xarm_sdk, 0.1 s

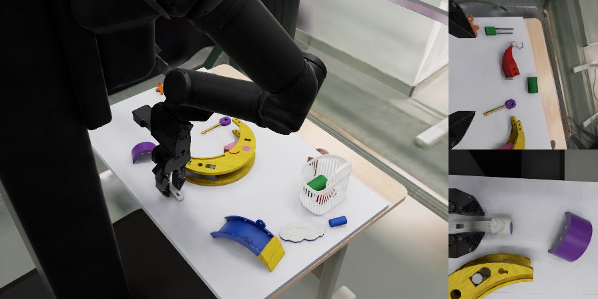R 74 1 16, -1 14 -99, 100 5 0, 27. L 245 268 177, 56 -15 -82, -26 -97 0, 105. Camera -320 -720 898, 45 58 -68, 79 -61 0
right.set_servo_cartesian([74.3, 1.4, 15.7, 179.9, -8.0, 92.7])
right.set_gripper_position(211)
left.set_servo_cartesian([245.0, 267.5, 177.3, -180.0, -35.3, -14.8])
left.set_gripper_position(827)

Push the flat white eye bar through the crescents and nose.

right.set_servo_cartesian([73.9, 1.4, 15.7, 180.0, -8.1, 92.8])
right.set_gripper_position(179)
left.set_servo_cartesian([244.8, 267.6, 177.2, -180.0, -35.3, -14.8])
left.set_gripper_position(834)
